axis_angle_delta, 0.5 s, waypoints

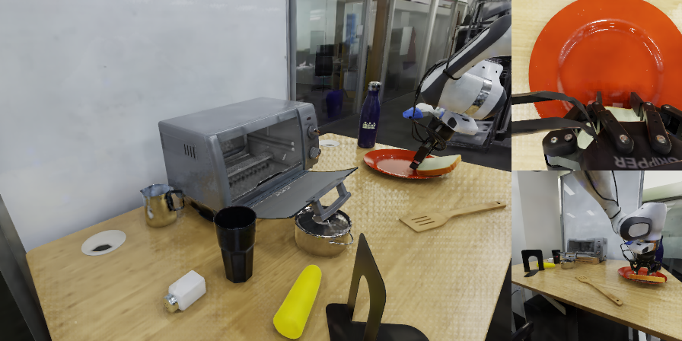R 577 -475 25, 35 0 -94, 5 -100 2, 50. Camera 312 519 411, 66 -63 -41, -70 -72 -3

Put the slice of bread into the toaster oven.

position: -1.4 0.5 4.1; rotation: 0.78 -0.44 -0.45 7.1; gripper: 5.0
